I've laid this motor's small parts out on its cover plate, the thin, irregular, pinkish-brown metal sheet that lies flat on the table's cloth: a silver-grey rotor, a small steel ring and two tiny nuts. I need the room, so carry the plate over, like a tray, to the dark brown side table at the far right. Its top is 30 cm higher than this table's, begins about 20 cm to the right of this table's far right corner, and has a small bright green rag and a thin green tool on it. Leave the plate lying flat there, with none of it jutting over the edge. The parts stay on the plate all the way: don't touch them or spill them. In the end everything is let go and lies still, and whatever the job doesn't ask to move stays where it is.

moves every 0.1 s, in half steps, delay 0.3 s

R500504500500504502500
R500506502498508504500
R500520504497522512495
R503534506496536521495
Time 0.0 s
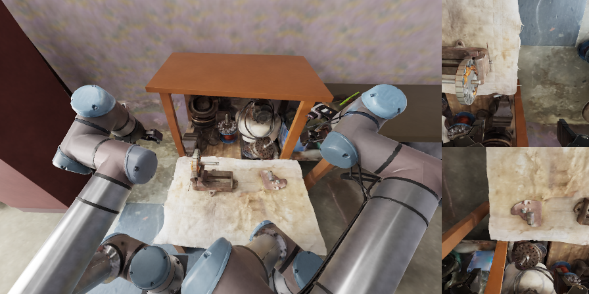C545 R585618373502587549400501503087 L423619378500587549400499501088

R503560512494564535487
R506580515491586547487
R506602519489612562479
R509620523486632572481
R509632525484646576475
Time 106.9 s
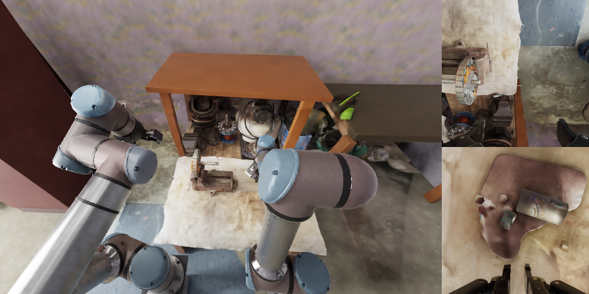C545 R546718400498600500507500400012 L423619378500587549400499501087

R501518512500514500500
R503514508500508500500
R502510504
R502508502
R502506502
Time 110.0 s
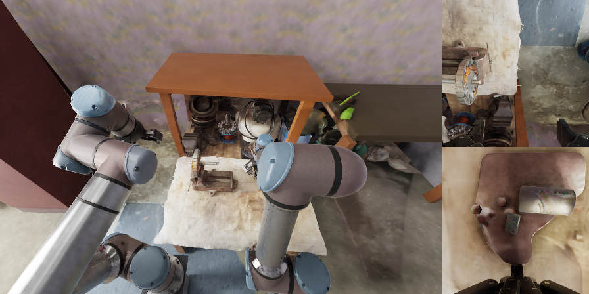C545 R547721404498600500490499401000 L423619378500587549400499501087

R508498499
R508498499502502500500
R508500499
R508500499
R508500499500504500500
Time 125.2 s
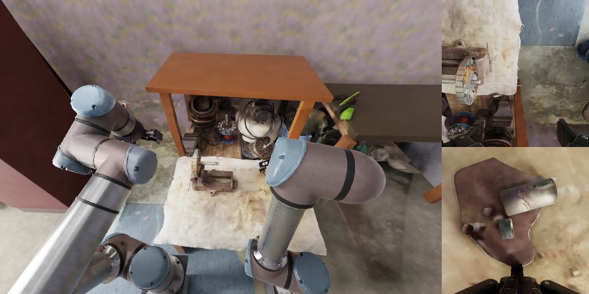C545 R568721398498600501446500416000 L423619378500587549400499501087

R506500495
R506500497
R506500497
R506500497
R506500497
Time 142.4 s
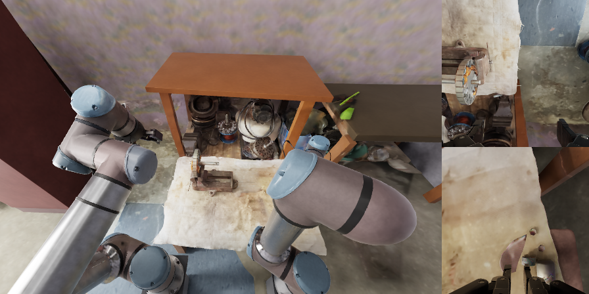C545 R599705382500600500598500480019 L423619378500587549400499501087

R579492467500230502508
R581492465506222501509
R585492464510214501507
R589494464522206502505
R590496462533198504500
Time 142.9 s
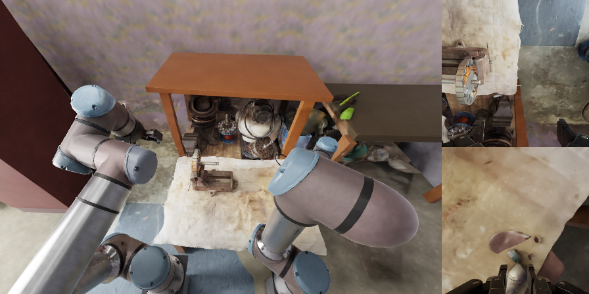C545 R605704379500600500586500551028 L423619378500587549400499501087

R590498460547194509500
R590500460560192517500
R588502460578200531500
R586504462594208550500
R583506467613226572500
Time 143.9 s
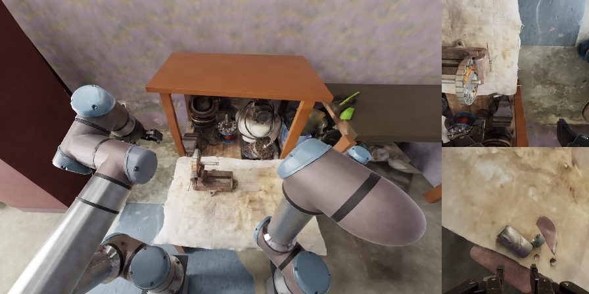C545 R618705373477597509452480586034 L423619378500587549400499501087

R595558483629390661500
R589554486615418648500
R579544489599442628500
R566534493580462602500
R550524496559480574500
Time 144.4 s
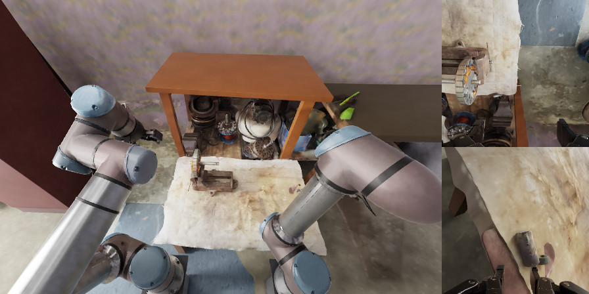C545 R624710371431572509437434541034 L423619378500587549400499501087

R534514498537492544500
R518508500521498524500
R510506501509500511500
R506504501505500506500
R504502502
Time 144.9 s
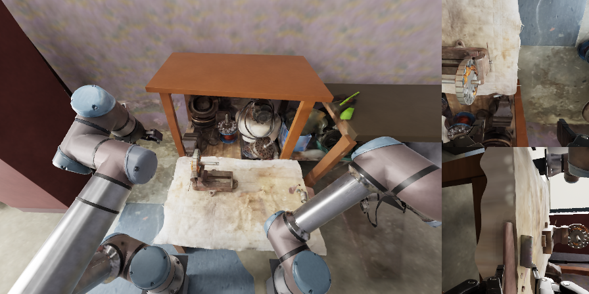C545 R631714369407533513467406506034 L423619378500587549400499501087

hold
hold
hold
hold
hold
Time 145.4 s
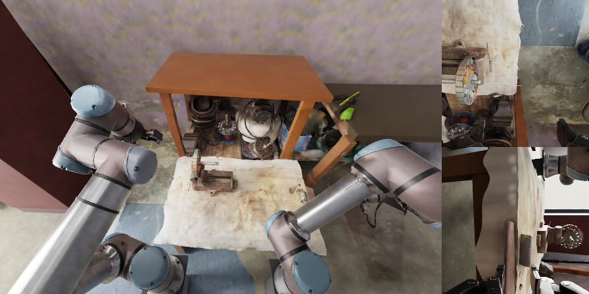C545 R632715370406530514470405504034 L423619378500587549400499501087

R496504500500500504500
R494506501501500508500
R486516502503500526500
R480526504506500540500
R470532505508500549500
R462536506508500553500
R455530507507500543500
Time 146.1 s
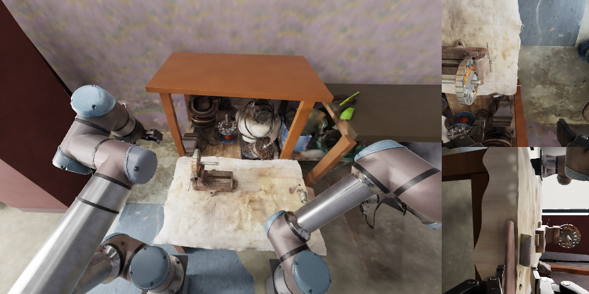C545 R631716370404525514476403504034 L423619378500587549400499501087

R447522508504500532500
R447514508502500520500
R447508508501500512500
R454506505501500506500
R464504504
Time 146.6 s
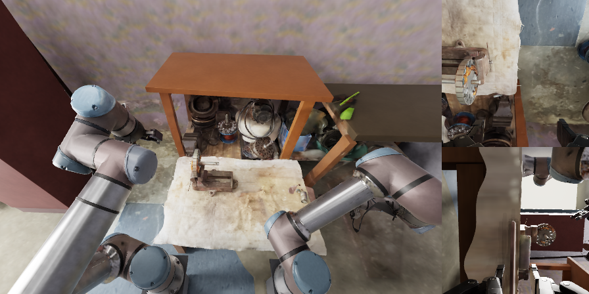C545 R625720371401503515497400500034 L423619378500587549400499501087

R476502503
R486500502
R492498501
R496498500
hold
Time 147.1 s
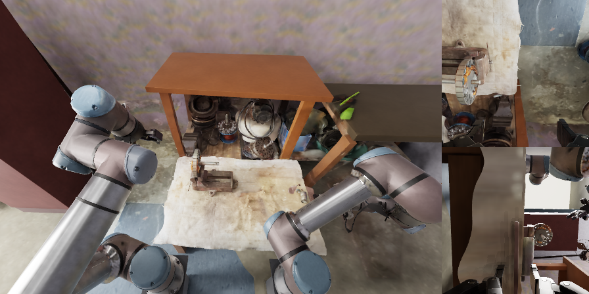C545 R620721371401500515500400500034 L423619378500587549400499501087

hold
hold
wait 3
R500502500500500500487
R500502500500500500487
R500504500500500500479
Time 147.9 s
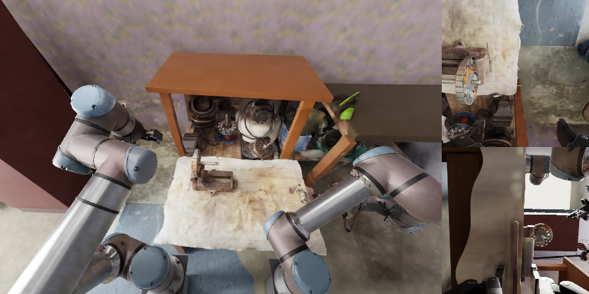C545 R619721372401500515500400500034 L423619378500587549400499501087

R500506500500500500479
R500506500500500500482
R500506500500500500488
R500504500500500500488
R500504500500500500492
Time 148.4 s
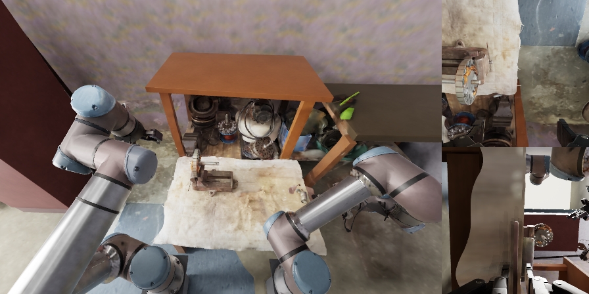C545 R619721372401500515500400500017 L423619378500587549400499501087

R500502500500500500491
R500502500500500500493
R500500500500500500493
R500498500500500500495
hold
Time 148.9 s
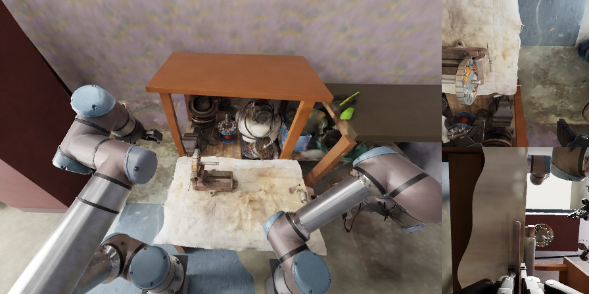C545 R619722372401500515500400500005 L423619378500587549400499501087

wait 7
R500498500
R500498500
R500492500
R500488500
R500482500504500500498
R500476500
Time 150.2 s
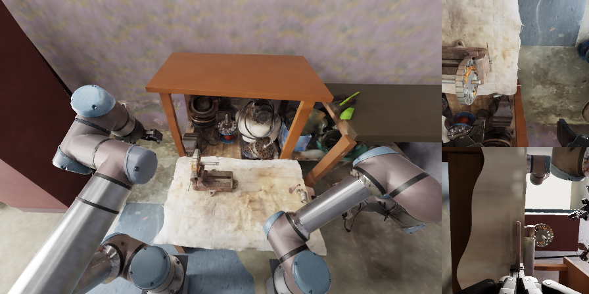C545 R619721372401500515500400500002 L423619378500587549400499501087

R500472500506500499498
R500470500506500499498
R500472500
R498474500
R498480500504500502498
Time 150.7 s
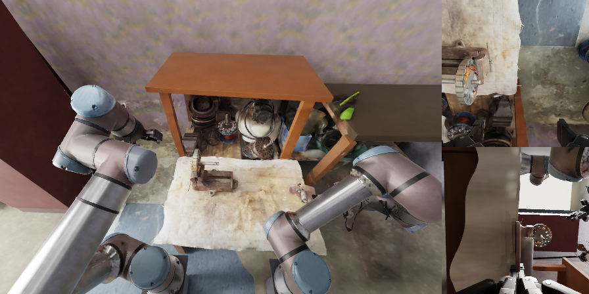C545 R619718372401500515499400498002 L423619378500587549400499501087

R498486500
R498492500
R500496500
hold
hold
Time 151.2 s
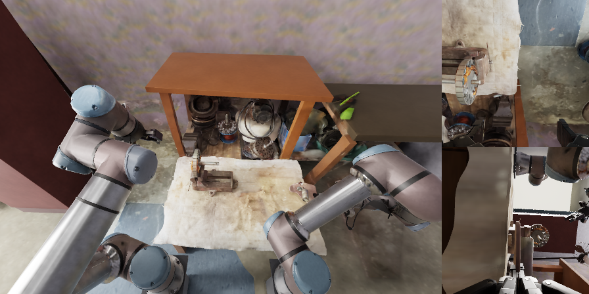C545 R619715372401500515500400496002 L423619378500587549400499501087

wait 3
R500498500
R502496498
R504486498
R508476495
R513456490
R519440488500502498498
R526418483
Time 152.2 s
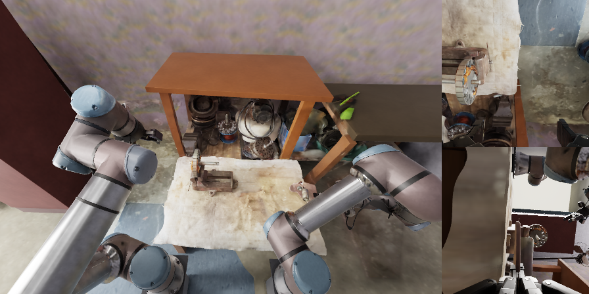C545 R619714372401499515500400496002 L423619378500587549400499501087

R532400480500504498498
R538382476
R541368473500506500498
R545360471
R547354471
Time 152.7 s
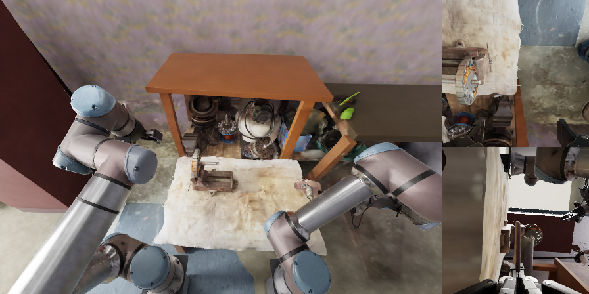C545 R623703370401500516499400496002 L423619378500587549400499501087

R547350471500506500498
R547350471
R549354474500508500498
R552358478500510500498
R557368486500514500498
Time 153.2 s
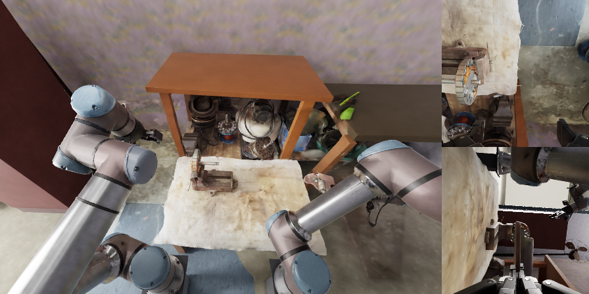C545 R630681366402500519499400496002 L423619378500587549400499501087

R562378493500520500498
R571394506500526500498
R576406518500532500498
R586420529500540500498
R591432538500544500498
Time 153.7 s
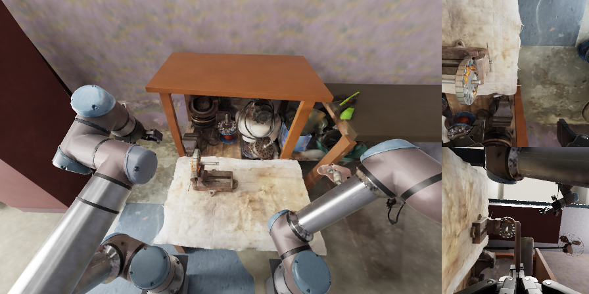C545 R638662363403500525499400496002 L423619378500587549400499501087

R596442546500550500498
R600448551500552500498
R603452555500554500498
R603454555500554498498
R605456555500556498498
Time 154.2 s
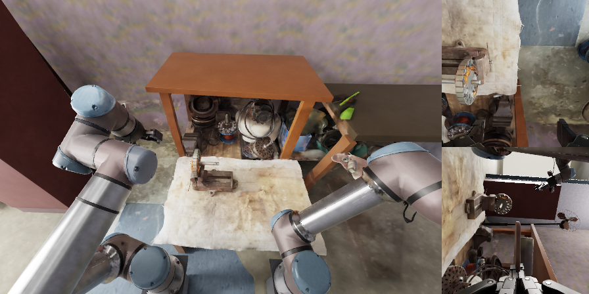C545 R651651369411499546499400496002 L423619378500587549400499501087

R605456555500556498498
R603458555500556500498
R603460557500556500498
R601466557500556500498
R599470557500554500498
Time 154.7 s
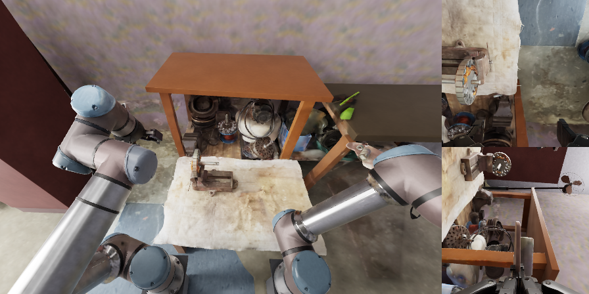C545 R667644377428500569497400497002 L423619378500587549400499501087

R595476558500554500498
R593482556500554500498
R589488556500556500498
R587492557500556500498
R585496557500556500498
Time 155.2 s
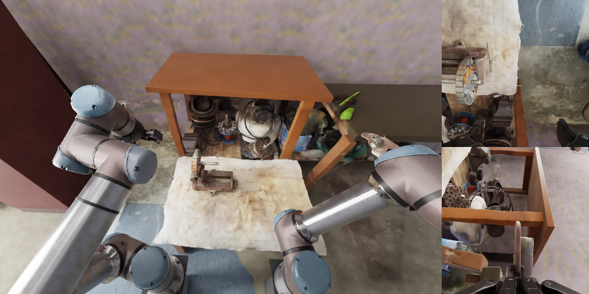C545 R682640386450500587496400498002 L423619378500587549400499501087

R583498559500556500498
R579498558500552500498
R575500554500550500498
R568500549500544500498
R559500544500540500498
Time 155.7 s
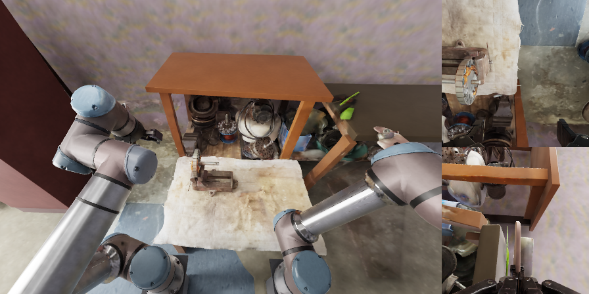C545 R695639395477500597496400499002 L423619378500587549400499501087

R548498535500532500498
R537498528500526500498
R526498519500520500498
R517500512500514500498
R509500507500508500498
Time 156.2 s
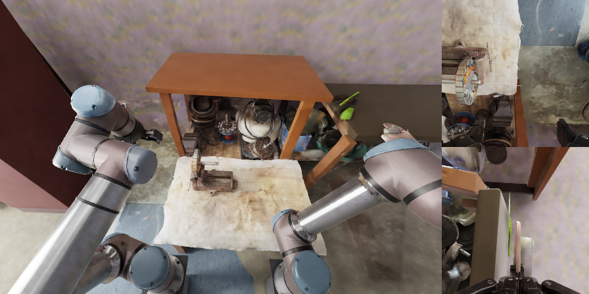C545 R704639402498500600496400500002 L423619378500587549400499501087

R504500504
hold
hold
hold
hold
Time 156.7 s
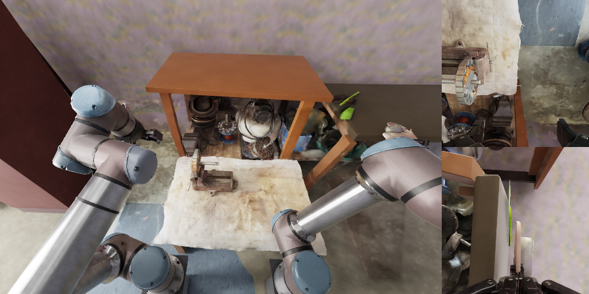C545 R706639403504500600496400500002 L423619378500587549400499501087

R498500504
R501502506
R500508514
R501514524502500502498
R502522536504500504498
R503532546505500508498
R503536546505500508498
R503536544505500508498
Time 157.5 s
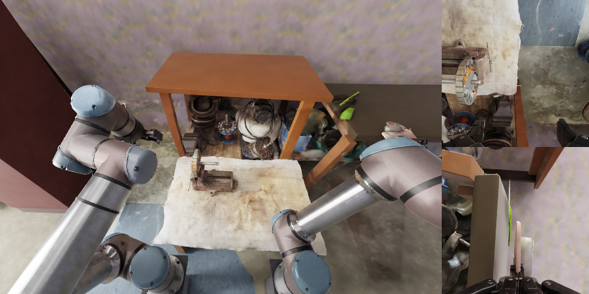C545 R706639406504500600496400500002 L423619378500587549400499501087

R504536534503500506498
R503534526
R502530516
R501526510
R501522506
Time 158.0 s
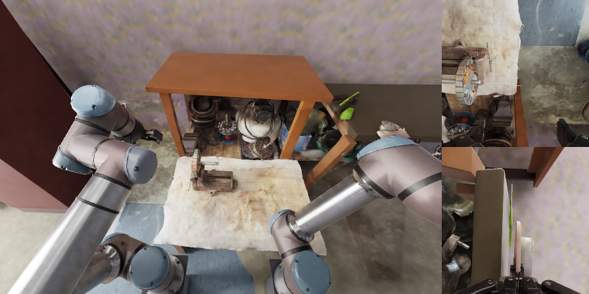C545 R706644412504497600499400497002 L423619378500587549400499501087

R502518504
R502514502
R502510502
R502508502
R502506500
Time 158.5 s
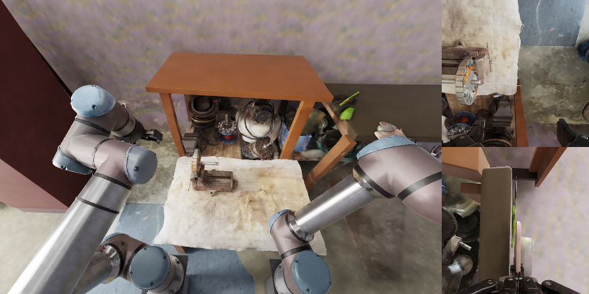C545 R706646413504497600499400497002 L423619378500587549400499501087

R502506500
R502506500
hold
hold
hold
hold
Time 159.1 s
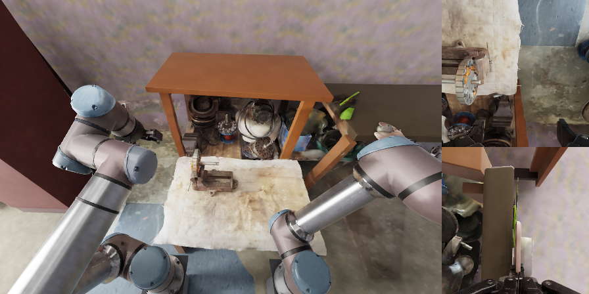C545 R706647413504497600500400498002 L423619378500587549400499501087

hold
R500498500500500500514
hold
R500500500500500500506
R500500500500500500506
R500502500500500500509
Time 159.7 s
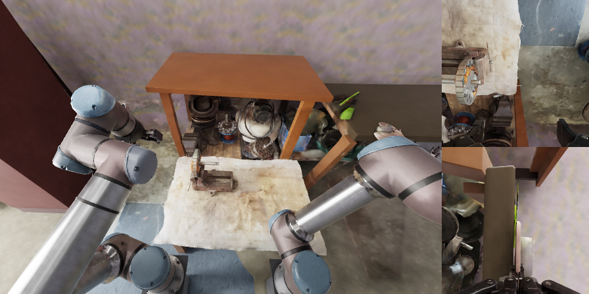C545 R706647413504498600500400498002 L423619378500587549400499501087

hold
R498504496500500504511
R495506494499500508514
R486512485498500518525
R479518478497500528521
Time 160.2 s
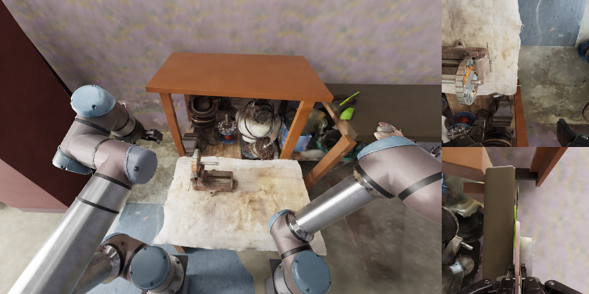C545 R706647413504498600500400498011 L423619378500587549400499501087

R473520471496500539535
R470522465497500545533
R468522463495500547540
R467524461495500549534
R468526463495500547539
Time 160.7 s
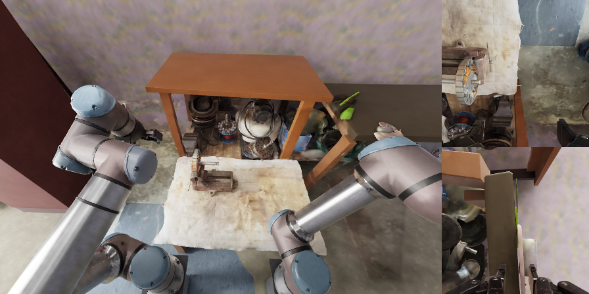C545 R704650410504499600513401499039 L423619378500587549400499501087

R468528465495500545530
R475534475498500534524
R482540482499500524516
R488538499500500514508
R494534515499500508500
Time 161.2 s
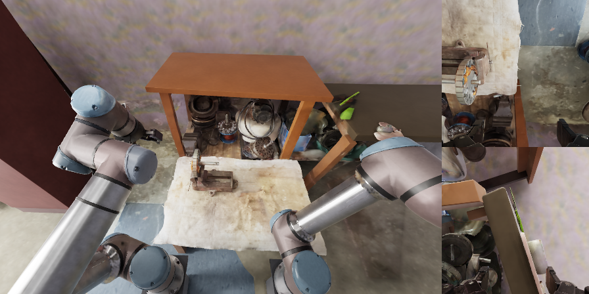C545 R700654405504503600536407501080 L423619378500587549400499501087

R497526528
R498518538
R501510542
R501504542
R501500540
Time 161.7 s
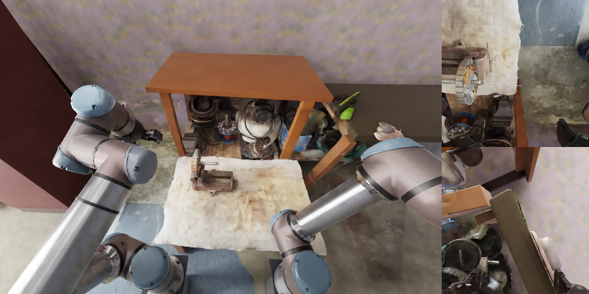C545 R699659406504503600542409501088 L423619378500587549400499501087

R501498540
R500496538
R500496538
R500496538
R500496538
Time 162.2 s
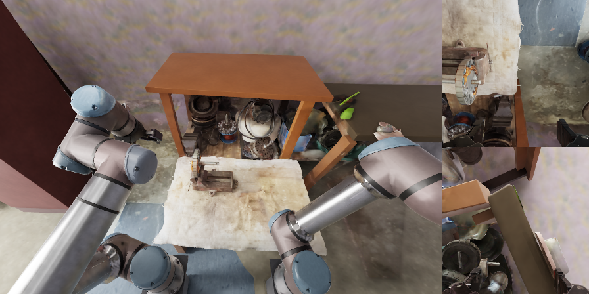C545 R699659412504504600542409502088 L423619378500587549400499501087

R500496532
R499498526
R500498516
R499498506
R506496497499500488500
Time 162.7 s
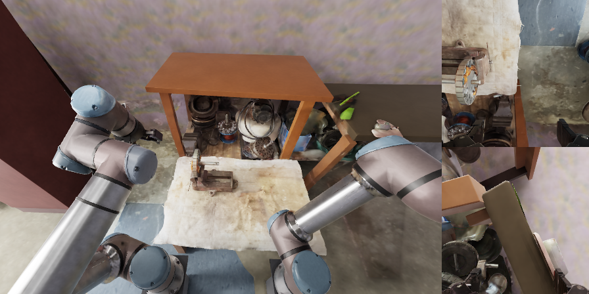C545 R699658417504504600542409502088 L423619378500587549400499501087

R513494492498500478500
R525492493495498456500
R537492492493496438500
R542492499492496432500
R545494505492496430500
